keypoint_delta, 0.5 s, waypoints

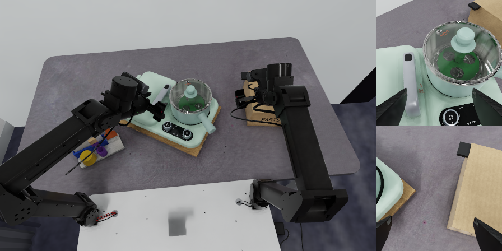R 216 626 478, -14 77 63, 98 0 22, 87. L -113 606 448, 48 59 65, 80 0 -60, 71. Camera 865, -1 87 50, 100 1 0

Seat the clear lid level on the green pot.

R500500500496500499505500501 L439504463504500504478500509
